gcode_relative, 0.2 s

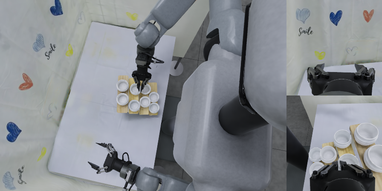R 252 -129 177, -2 56 -83, 100 2 -1, 9. L 408 209 214, 94 -15 -30, -16 -99 -2, 89. Camera 198 60 1029, 4 -19 -98, -98 -19 0

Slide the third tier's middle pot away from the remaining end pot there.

T1 G91 G1 X1.3 Y-4.4 Z-1.4 A0.0 B0.0 C0.0 S0.0
